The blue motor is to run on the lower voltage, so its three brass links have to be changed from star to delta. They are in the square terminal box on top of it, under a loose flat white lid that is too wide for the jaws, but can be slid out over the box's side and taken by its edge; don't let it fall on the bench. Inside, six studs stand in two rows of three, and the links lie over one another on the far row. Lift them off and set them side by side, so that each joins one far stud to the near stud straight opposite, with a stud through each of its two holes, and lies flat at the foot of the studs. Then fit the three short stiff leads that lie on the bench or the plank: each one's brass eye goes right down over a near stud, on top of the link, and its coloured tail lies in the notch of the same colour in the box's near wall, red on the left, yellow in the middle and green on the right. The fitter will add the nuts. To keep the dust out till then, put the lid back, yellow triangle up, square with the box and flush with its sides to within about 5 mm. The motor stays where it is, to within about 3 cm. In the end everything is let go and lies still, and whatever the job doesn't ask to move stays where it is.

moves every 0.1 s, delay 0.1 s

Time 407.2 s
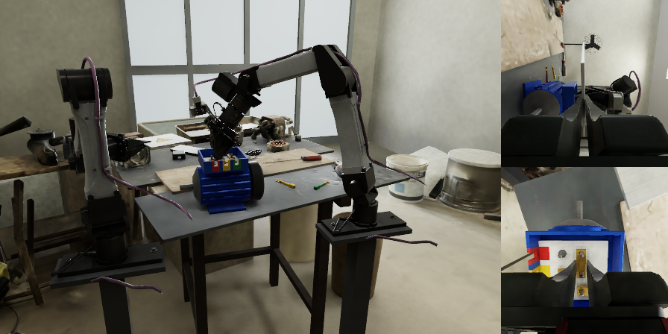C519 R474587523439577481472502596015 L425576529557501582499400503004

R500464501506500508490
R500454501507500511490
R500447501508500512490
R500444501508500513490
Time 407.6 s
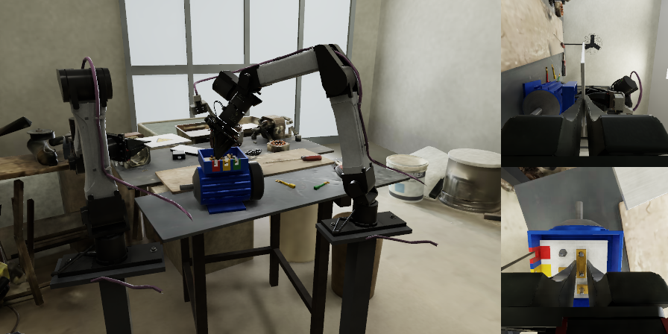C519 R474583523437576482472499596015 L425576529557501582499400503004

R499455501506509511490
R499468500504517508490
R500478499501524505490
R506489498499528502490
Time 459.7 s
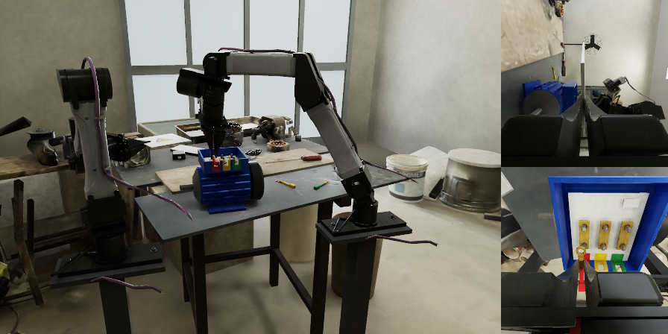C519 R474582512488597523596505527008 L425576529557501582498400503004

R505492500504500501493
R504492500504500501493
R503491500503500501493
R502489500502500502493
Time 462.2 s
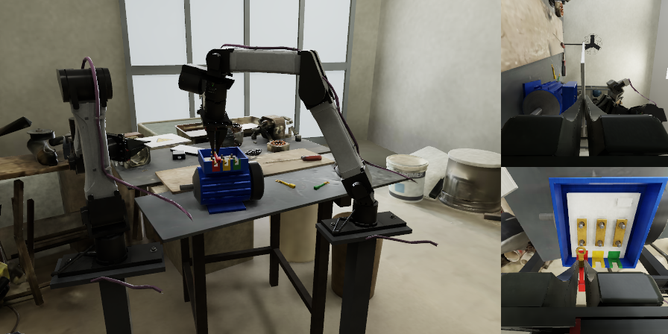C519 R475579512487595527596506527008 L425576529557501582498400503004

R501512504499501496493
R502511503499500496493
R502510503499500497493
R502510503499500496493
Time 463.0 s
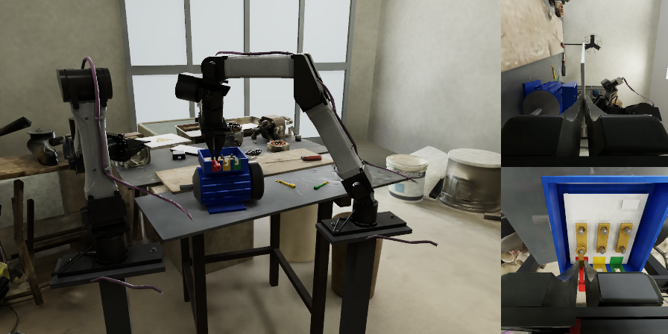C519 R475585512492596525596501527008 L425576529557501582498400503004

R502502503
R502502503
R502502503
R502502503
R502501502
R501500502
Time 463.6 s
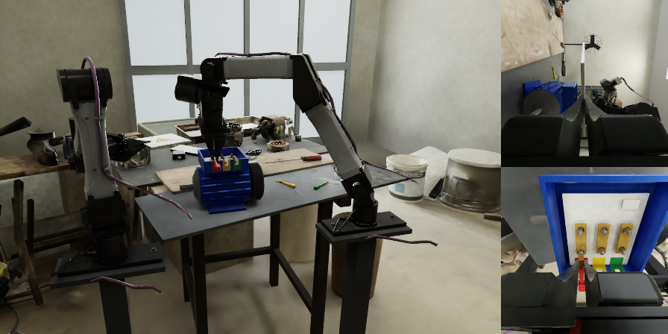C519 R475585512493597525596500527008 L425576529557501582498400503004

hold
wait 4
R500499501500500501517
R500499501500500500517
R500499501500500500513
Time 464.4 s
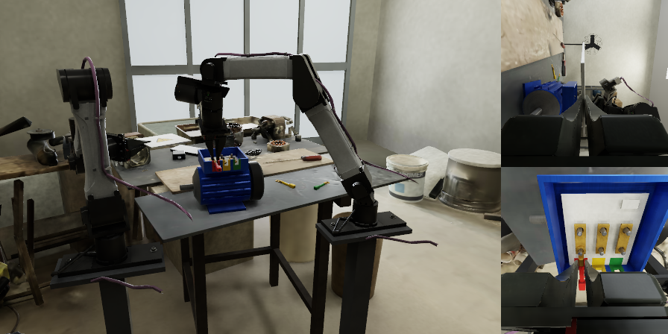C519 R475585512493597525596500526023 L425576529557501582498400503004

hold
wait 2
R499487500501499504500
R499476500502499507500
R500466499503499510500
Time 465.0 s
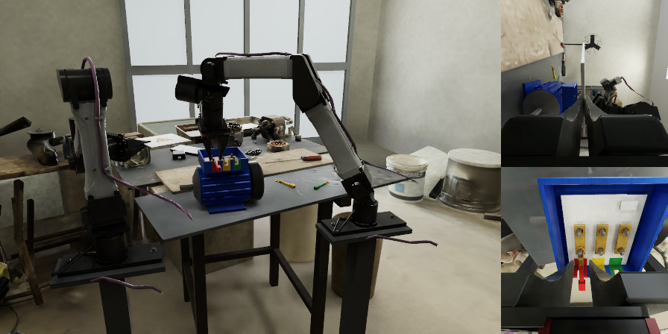C519 R475585513493596525596500526024 L425576529557501582498400503004

R500456499504499513500
R500451499504499514500
R500452499504499514500
R511465510502498509500
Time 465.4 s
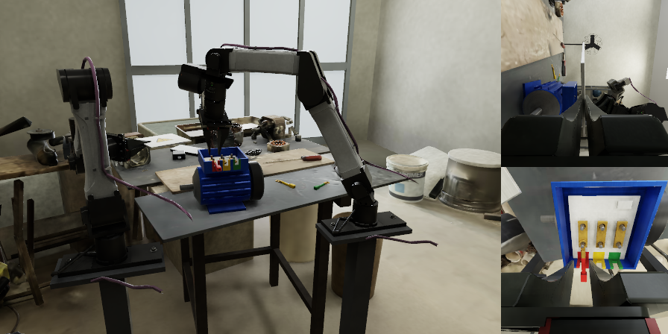C519 R474576513484595528596509526024 L425576529557501582498400503004

R522477521500496504500
R530484529499494501500
R524488518498493501500
R524491514497491500500
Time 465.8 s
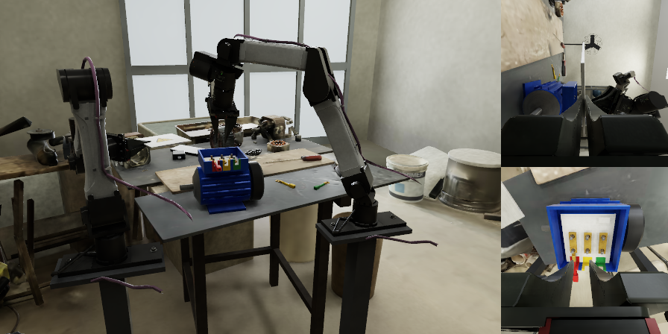C519 R481572524483594530596509526024 L425576529557501582498400503004

R526492515496490500500
R530493519496489500500
R524492513497491501500
R523492512497490501500
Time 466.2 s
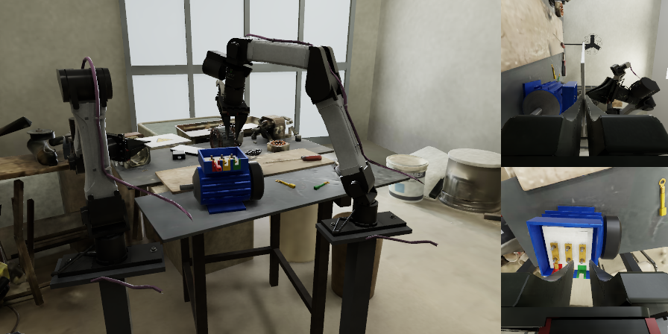C519 R489573533485595526595507530024 L425576529557501582498400503004

R524494514496489500500
R528496518496489500500
R522496513497491500500
R520502512497490500500
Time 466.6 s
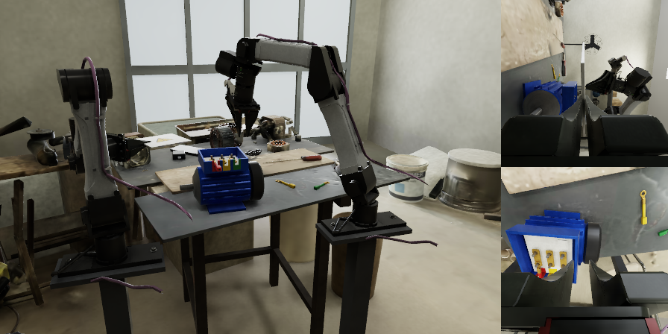C519 R497573542486596524594505534024 L425576529557501582498400503004

R520508513496489500500
R523514517495488499500
R518511513496491499500
R514518511495490499500
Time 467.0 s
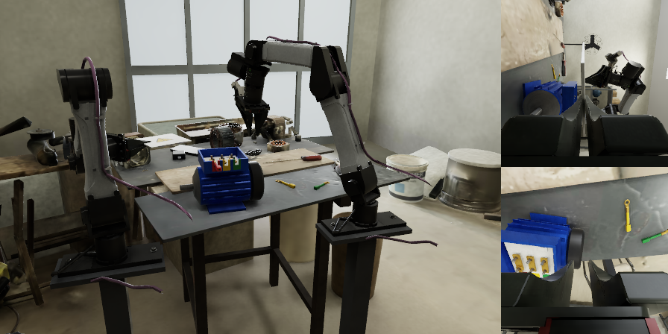C519 R505574549487597522592503540024 L425576529557501582498400503004

R513528511495490498500
R515537513493489497500
R514531508493491497500
R513531508493491498500
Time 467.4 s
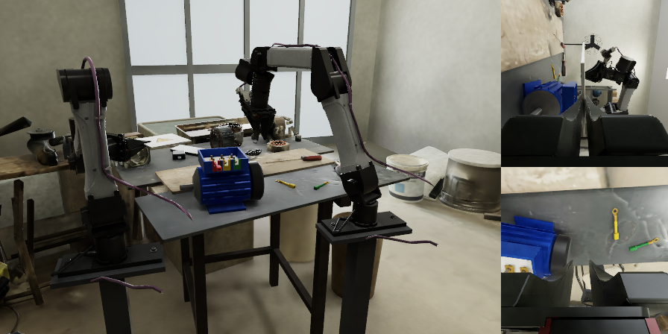C519 R510582555489598519589501545024 L425576529557501582498400503004

R511532509494491499500
R513538511494490499500
R511532506494492498500
R512533505493492498500
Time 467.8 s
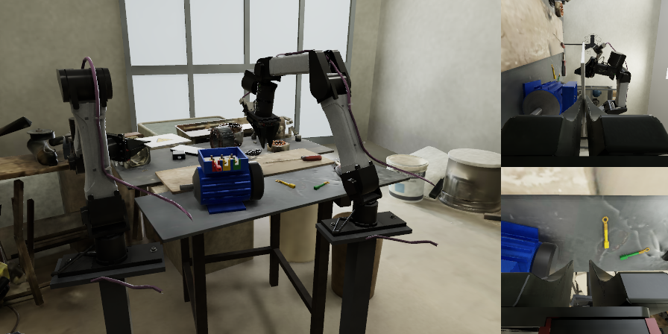C519 R515590561491598516587500550024 L425576529557501582498400503004

R512533508494491499500
R515539512494491499500
R512533506494492499500
R510531503493492499500
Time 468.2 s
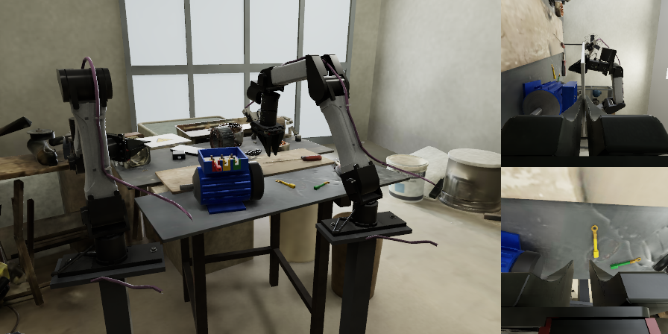C519 R520599567493599514584498554024 L425576529557501582498400503004

R508527503494492500500
R506527504495493500500
R507525503495494500500
R505522501495495500500
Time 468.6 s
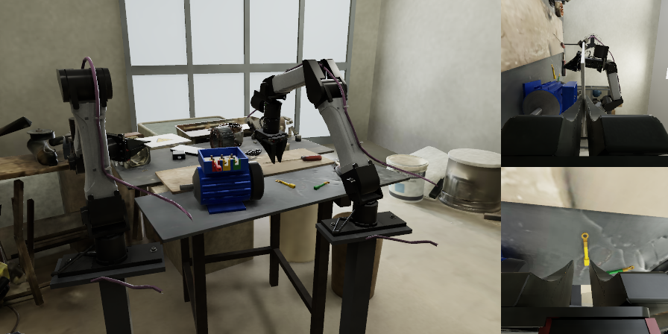C519 R523605570495599512582498558024 L425576529557501582498400503004

R503519499496495501500
R502516499496496501500
R501514497496497502500
R499516495496497502500
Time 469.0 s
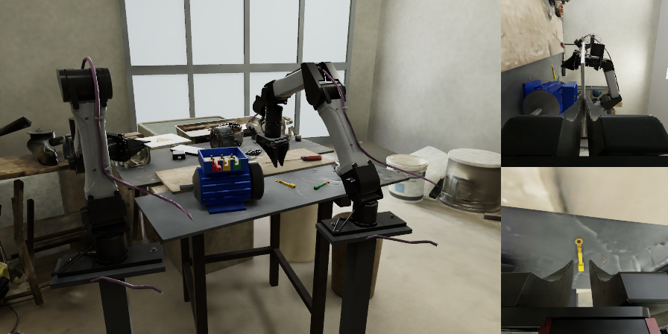C519 R525609572496599510580497560024 L425576529557501582498400503004

R498516494497498502500
R498517492496498502500
R499517490495498501500
R498514491496498502500
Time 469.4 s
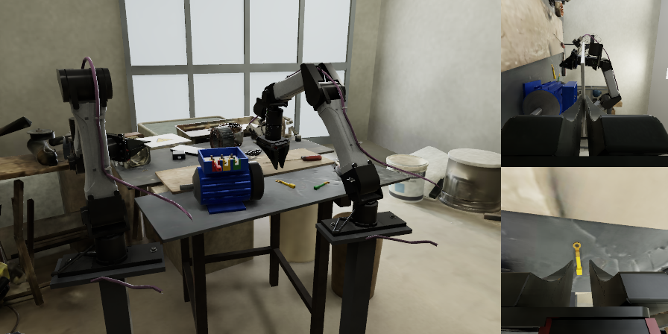C519 R525611573495599511580497560024 L425576529557501582498400503004

R498512491496498502500
R498510491496498502500
R498509491496498502500
R498509491496498502500
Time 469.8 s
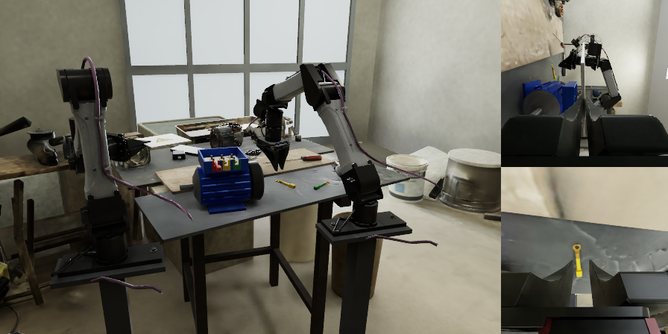C519 R525612573495599511579497561024 L425576529557501582498400503004

R498509491496499502500
R498506493497499502500
R498503496
R498502498
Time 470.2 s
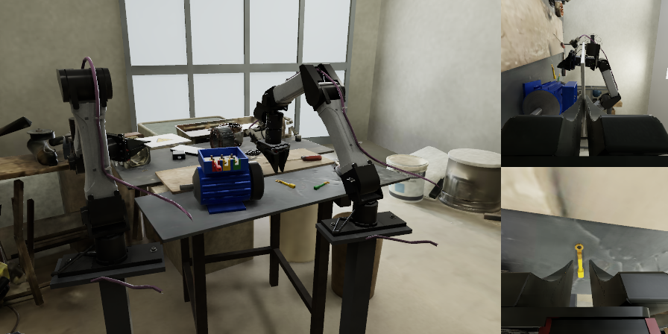C519 R525614571494600508579500561024 L425576529557501582498400503004

hold
hold
hold
hold
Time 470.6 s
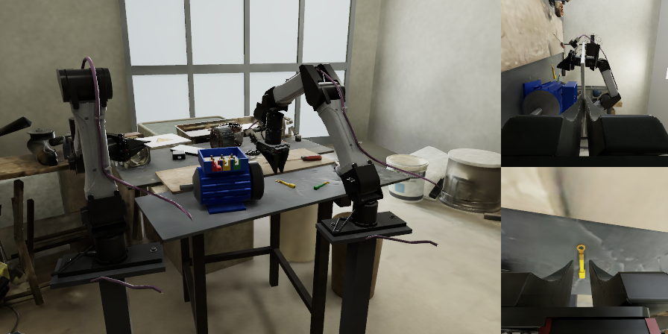C519 R524614570493600507579501562024 L425576529557501582498400503004

R502499498499508500500
R503499497499517500500
R504499496499524501500
R505498495499528501500
R504495496500530501500
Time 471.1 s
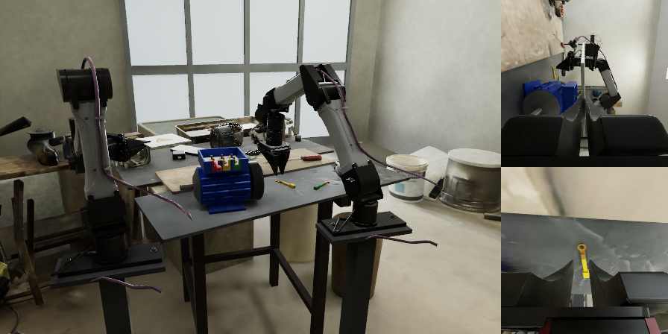C519 R525616569495600505588502548024 L425576529557501582498400503004

R503491498502531502500
R503488499503532502500
R503485499503532502500
R502480501505532502500
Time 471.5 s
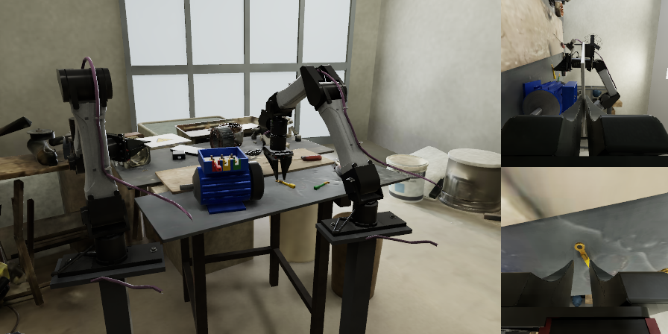C519 R527619565496600502598503521024 L425576529557501582498400503004

R502479503506532503500
R502479503506532502500
R503480502505532502500
R503481502505532501500
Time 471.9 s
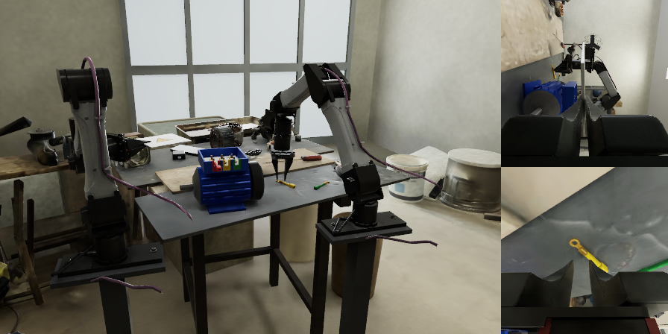C519 R527618564496600504600504492024 L425576529557501582498400503004

R504482503505532501500
R505482504505532501500
R505482504505532501500
R505482504506532501500
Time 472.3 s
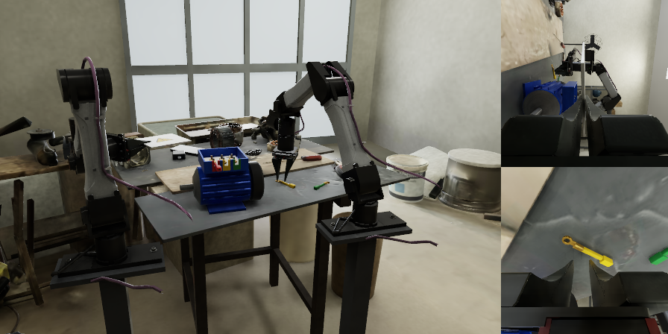C519 R528618562497600503594504468024 L425576529557501582498400503004

R505482504506532500500
R505482503505532500500
R506482504505532500500
R507483504505532500500
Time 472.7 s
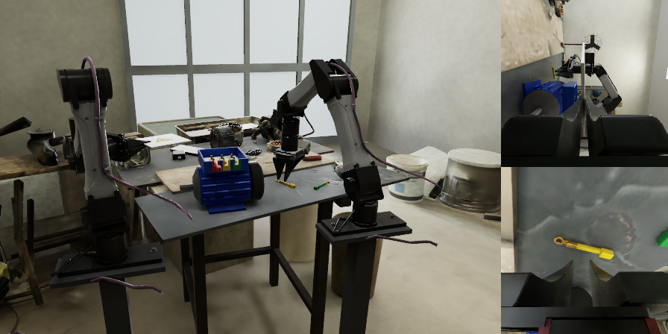C519 R529617560498600503579504439024 L425576529557501582498400503004

R507483505506532500500
R506484505506532500500
R506484505505532499500
R507485505505532499500
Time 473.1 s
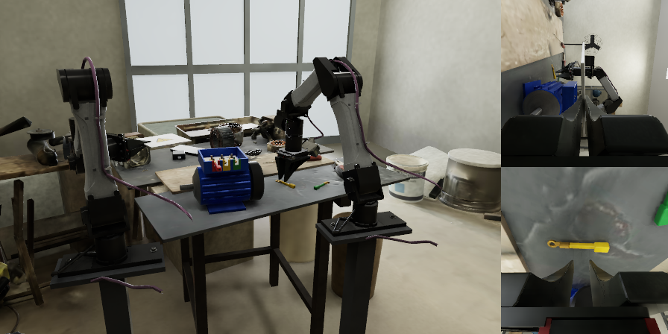C519 R529617558498600503558503419024 L425576529557501582498400503004

R508485505505532499500
R509485504505533499500
R508484505506533499500
R508485505506532499500
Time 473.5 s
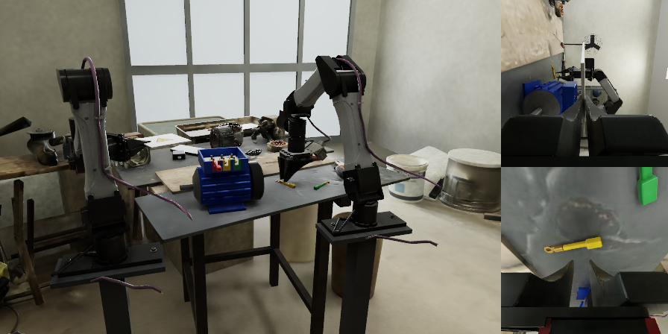C519 R530616556499600501533502405024 L425576529557501582498400503004

R508485505505532499500
R508486505505532499500
R508486505505532499500
R511486505504527501500
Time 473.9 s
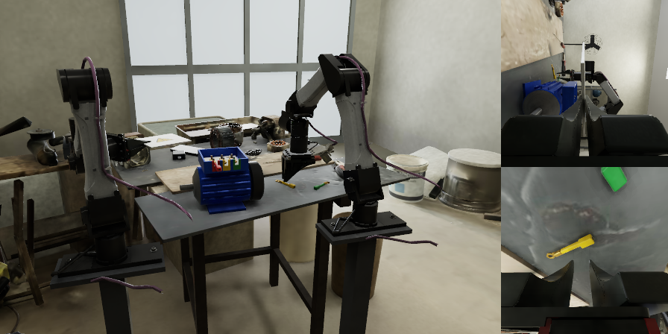C519 R532616555500600501504501400024 L425576529557501582498400503004

R509486507504519501500
R507487507504512501500
R503487506504506501500
R501487505504504501500
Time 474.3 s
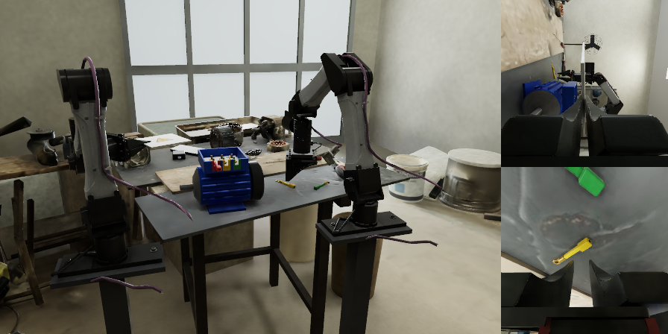C519 R533616556500600500490500400024 L425576529557501582498400503004

R501487505505503500500
R502487505505503500500
R502489504504502500500
R502494503
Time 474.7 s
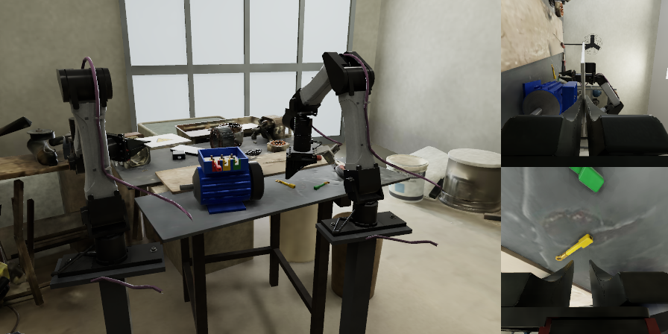C519 R533613556499600504489503401024 L425576529557501582498400503004

R502499501
R502500501
R502500501
R502500501
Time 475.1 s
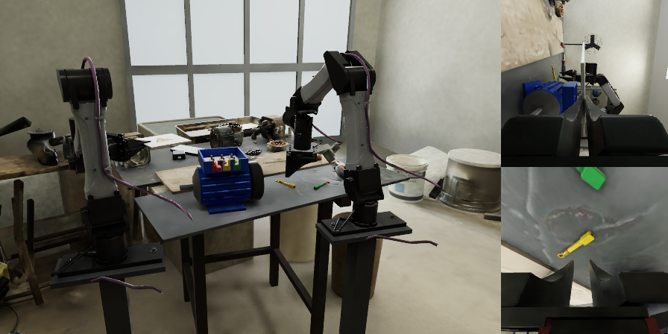C519 R533613557499600504488504401024 L425576529557501582498400503004

hold
hold
hold
hold
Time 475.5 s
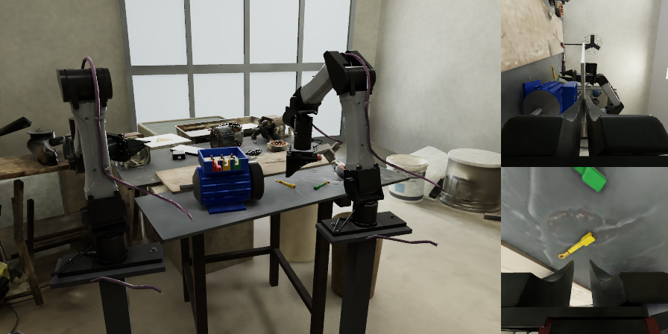C519 R534613557500600505488504401024 L425576529557501582498400503004

R500500500500479499500
R500500500501457498500
R499500502501438498500
R498501502501427497500
R499506499500422495500
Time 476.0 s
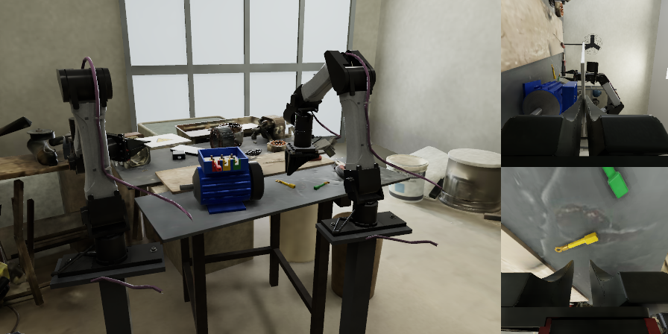C519 R534610558498600508531508405024 L425576529557501582498400503004

R500508497499420495500
R501508498499419495500
R500507499499418495500
R498507498499417495500
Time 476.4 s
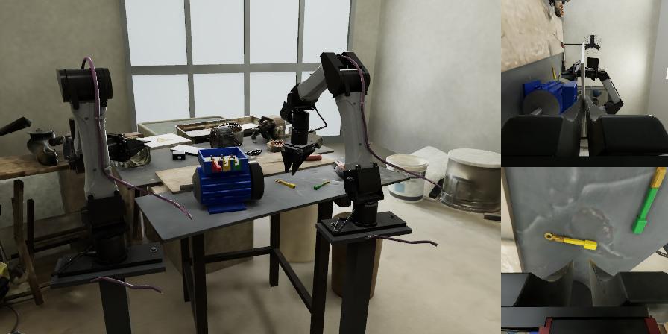C519 R535611558497600507586506449024 L425576529557501582498400503004

R497507498500417496500
R498507499500417496500
R498507501499417495500
R498506502506438499500
